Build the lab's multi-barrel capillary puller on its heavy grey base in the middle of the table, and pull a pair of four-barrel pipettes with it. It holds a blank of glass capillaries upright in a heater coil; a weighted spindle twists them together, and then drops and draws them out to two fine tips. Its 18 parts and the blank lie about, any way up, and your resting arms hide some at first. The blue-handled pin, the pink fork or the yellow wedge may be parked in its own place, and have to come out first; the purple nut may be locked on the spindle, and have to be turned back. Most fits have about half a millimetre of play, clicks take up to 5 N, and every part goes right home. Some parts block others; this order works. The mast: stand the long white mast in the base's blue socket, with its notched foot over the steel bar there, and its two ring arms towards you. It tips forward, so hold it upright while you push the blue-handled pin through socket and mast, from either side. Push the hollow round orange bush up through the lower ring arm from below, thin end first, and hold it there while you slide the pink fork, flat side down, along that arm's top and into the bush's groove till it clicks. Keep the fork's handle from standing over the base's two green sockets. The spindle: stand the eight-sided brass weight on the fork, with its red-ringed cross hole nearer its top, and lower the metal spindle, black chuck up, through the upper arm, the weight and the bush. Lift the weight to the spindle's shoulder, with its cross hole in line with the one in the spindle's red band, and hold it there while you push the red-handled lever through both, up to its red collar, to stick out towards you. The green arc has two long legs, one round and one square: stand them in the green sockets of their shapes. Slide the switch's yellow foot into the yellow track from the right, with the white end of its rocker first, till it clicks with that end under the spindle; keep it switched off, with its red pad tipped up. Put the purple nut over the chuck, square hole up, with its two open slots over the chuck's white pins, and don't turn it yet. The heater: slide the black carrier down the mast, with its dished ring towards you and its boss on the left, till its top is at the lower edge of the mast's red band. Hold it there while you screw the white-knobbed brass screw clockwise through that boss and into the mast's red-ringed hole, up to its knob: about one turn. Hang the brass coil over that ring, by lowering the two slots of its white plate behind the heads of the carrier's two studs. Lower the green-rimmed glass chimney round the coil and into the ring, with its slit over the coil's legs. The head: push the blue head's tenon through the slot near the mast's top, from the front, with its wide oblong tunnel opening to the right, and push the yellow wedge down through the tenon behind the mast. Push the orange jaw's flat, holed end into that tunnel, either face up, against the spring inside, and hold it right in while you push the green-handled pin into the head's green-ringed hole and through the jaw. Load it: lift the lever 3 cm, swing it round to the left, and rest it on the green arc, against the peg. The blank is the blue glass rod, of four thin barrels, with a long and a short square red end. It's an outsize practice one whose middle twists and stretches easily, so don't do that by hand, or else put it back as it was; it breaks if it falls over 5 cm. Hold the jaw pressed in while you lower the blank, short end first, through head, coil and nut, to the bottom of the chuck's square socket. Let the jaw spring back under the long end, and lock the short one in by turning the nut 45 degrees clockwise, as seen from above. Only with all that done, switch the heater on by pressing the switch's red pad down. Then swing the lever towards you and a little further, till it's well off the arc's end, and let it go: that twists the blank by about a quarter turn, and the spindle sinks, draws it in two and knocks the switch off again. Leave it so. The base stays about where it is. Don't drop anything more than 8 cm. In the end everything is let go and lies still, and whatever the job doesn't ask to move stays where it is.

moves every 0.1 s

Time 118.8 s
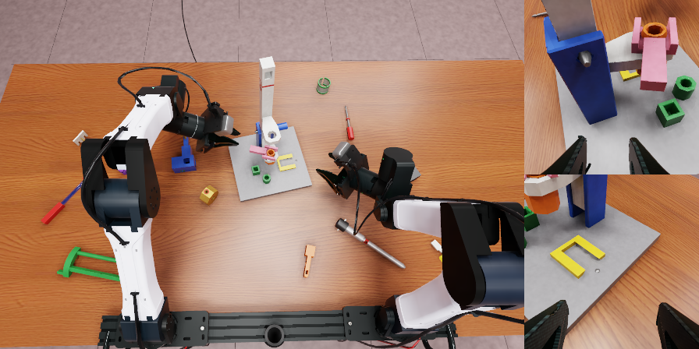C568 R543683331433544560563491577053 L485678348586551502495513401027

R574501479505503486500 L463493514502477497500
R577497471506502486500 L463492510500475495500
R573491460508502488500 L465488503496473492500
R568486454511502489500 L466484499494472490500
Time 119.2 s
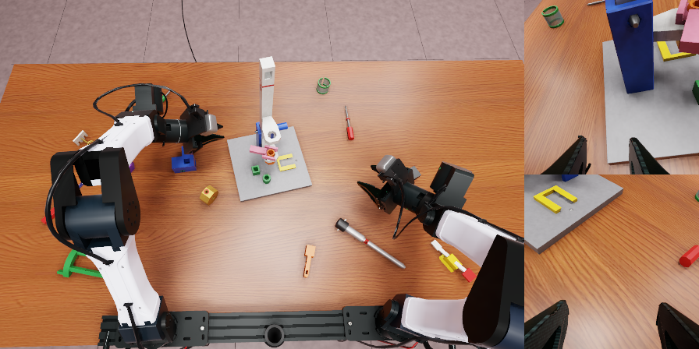C568 R568680320441549565568485572053 L474677352583547529519524405027

R558481449514504490500 L468481491493473487500
R550478447515505490500 L468480487493473484500
R552489454507508488500 L470479480493475482500
R559502462498511485500 L472479475493476480500
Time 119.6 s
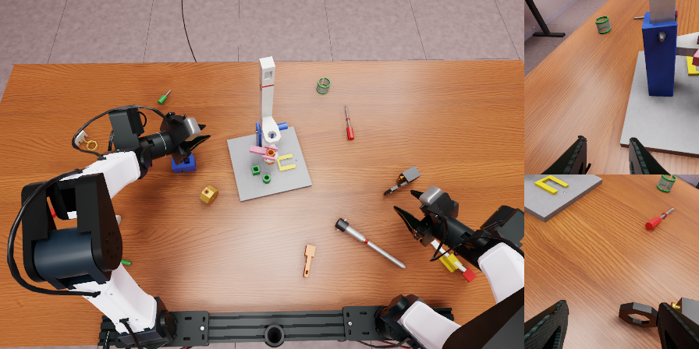C568 R585674302451546574576480562053 L465670348578535553547524415027

R571515465486511482500 L475477468494479478500
R579524461475511482500 L478476463494481477500
R574531448467508485500 L482476457494484476500
R565533437463506489500 L485476453495486476500
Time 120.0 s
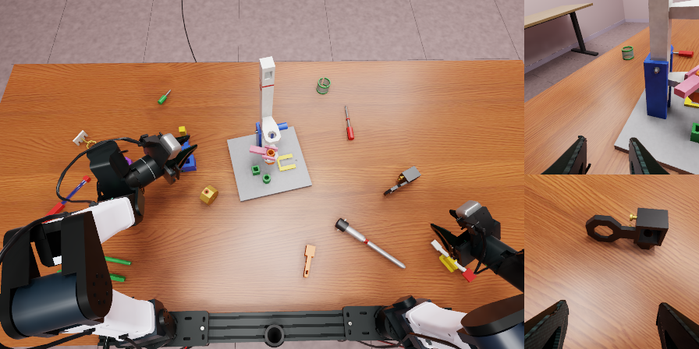C568 R606676290467563570583484554053 L459660335571517569566518427027

R550531435465502493500 L489479454496489477500
R538529436468499496500 L491483456496491478500
R522530454475497498500 L494489465494493482500
R512532470482496499500 L495493473494495485500
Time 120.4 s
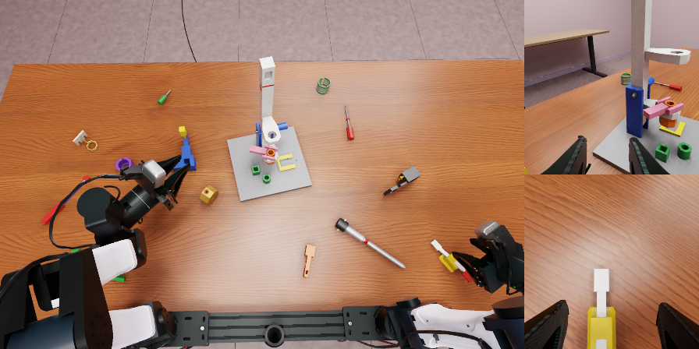C568 R616683276470579554584495554053 L459654320566503575575506434027

R505525481487497500500 L494495487496497490500
R503518484490498501500 L493499496496497494500
R500513486491499502500 L493501501497498497500
R500513487491499502500 L493500502
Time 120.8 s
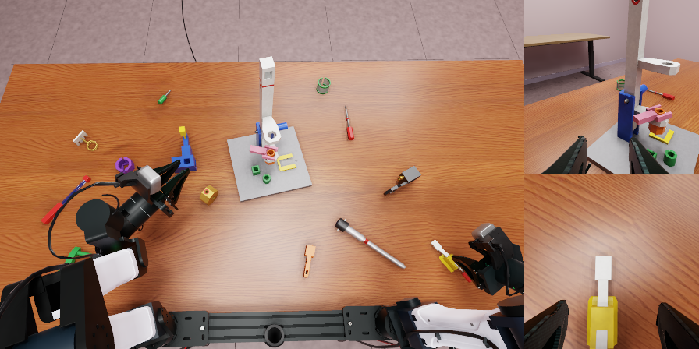C568 R617685275471581551583495556053 L459652317566500576576500434027

R500512487492500503500 L493502502
R500512487492500503500 L493502502
R500512488492500503500 L494502502
R499512488492500503500 L494502502
R499512488492500503500 L494502502
R500512488492500503500 L494501503
R499512488492500503500 L494501503
R499512488492500503500 L494501502
R499512488492500503500 L494501502
R499512488492500503500 L495501502
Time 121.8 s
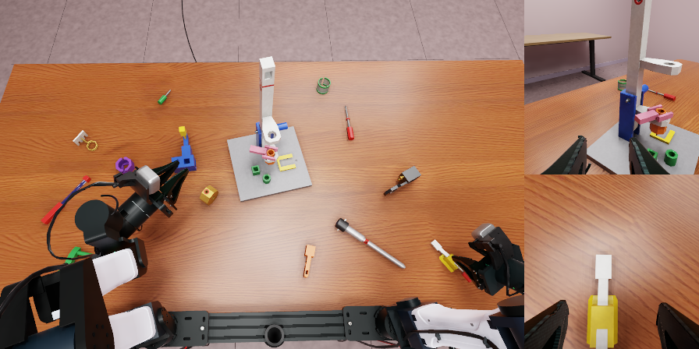C568 R617685275471581550583495556053 L458652317565500576576500435027

R499512488492499503500 L496501502
R500510489493500502500 L496501502
R501506492495500501500 L496501502
R501504493497500501500 L496501502
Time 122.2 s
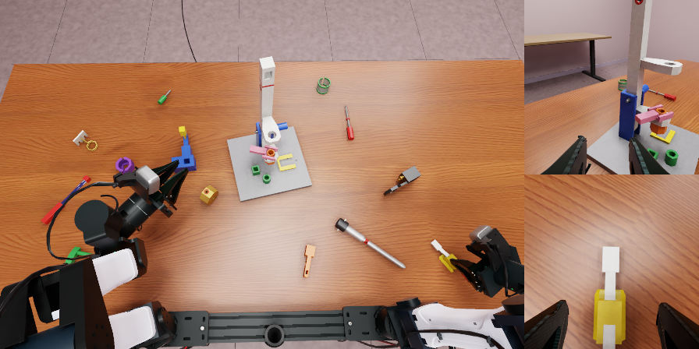C568 R617687273469583547583499556053 L458652317565500576576500435027

R501503494 L497501502
R502503495 L498501502
R502503495 L498501502
R502503495 L498501502
R502503495 L498501502
R502503495 L499501502
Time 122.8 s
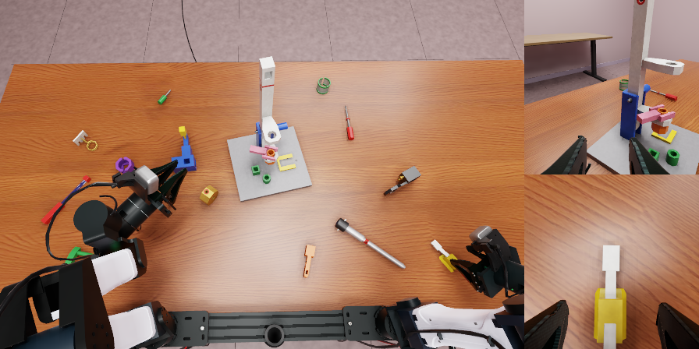C568 R617687273469583547583499556053 L457652317564500577577499436027

R502503495 L499501502
R502502496 L499501502
R502500498 L499501502
L499500502
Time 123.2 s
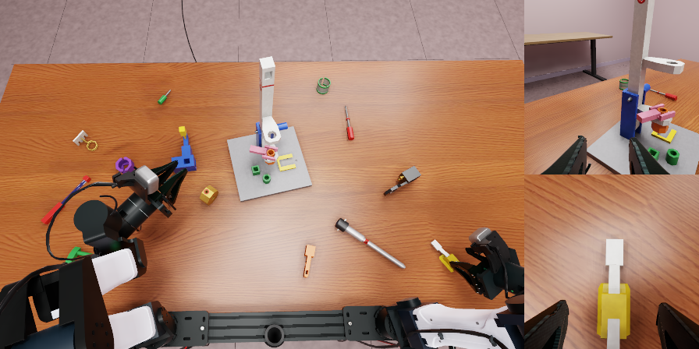C568 R617688272469583546583500556053 L457653317564500577577499436027

R501499500
R501498500 L499500502
R501498500
R499508503499500499500
R497517507 L499499502
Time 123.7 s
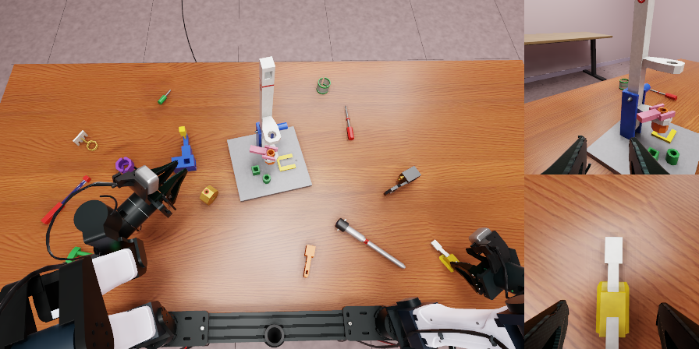C568 R619689272471584546583498556053 L457653317564501577577499436027

R492526508 L499500502
R483530509498500503500
R484521506498501504500
R487510503498501504500 L499499501
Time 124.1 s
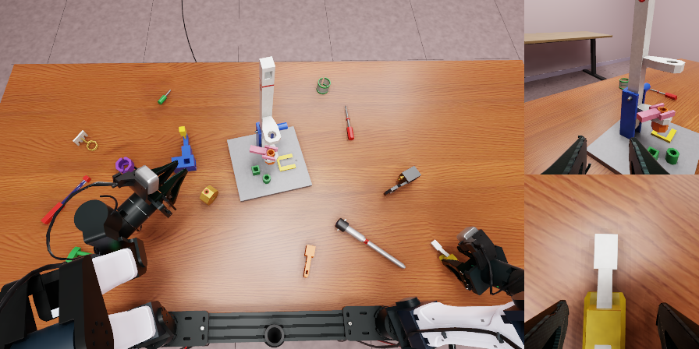C568 R617697274472585545582498557053 L457653317564501577577499436027

R491504501499501503500 L499498501
R492503502 L499498501
R492503502 L499498502
R492503502 L500498501
R492503502 L500498502
R492503502 L500498502
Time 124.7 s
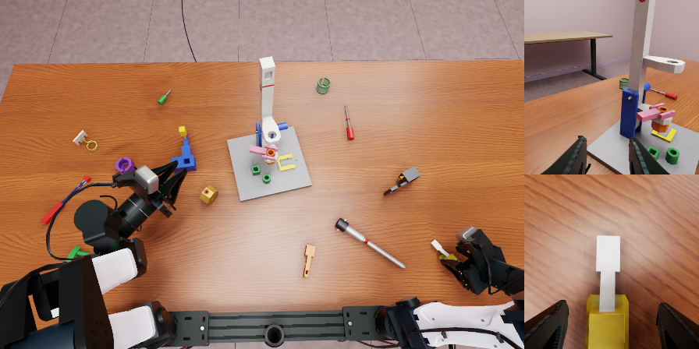C568 R617697274471585545583499556053 L457653317564501577577499436027

R493502501 L499498502
R496501501 L499498501
L500498501
L500498501
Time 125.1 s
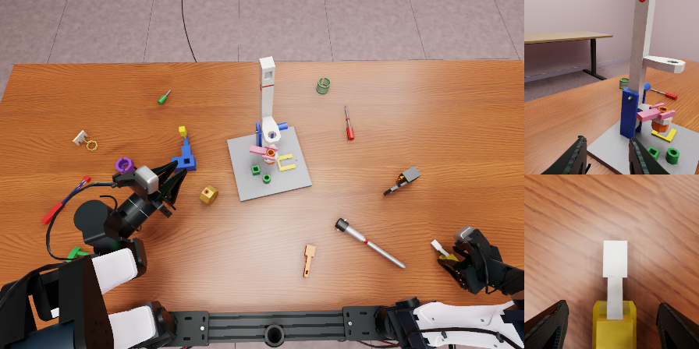C568 R615698274470585544583500556053 L457653317564501577577499436027

L500498501
L500498502
L500498501
L500498502
L500498502
L500498501
L500498501
L500498501
L500498502
L500498502
L500498501
L500498502
L500498502
R500500500500500500460 L500498501
R500500500500500500460 L500498501
R500500500500500500469 L500498501
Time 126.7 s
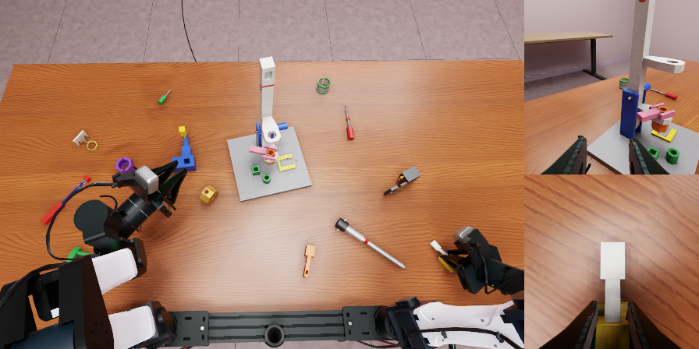C568 R615698274470585544583500556019 L457653317564501577577499436027

R500500500500500500482 L500498501
R500500500500500500483 L500498502
R500500500500500500483 L500498501
L500498501
L500498501
L500498502
L500498501
L500498501
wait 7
R500489500
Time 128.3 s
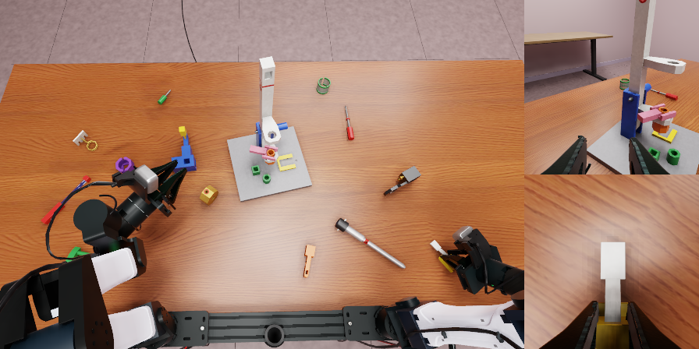C568 R615698274470585544583500556018 L457653317564501577577499436027

R500478500
R504465507500498499490
R511457516501496496490
R516459537503490494490
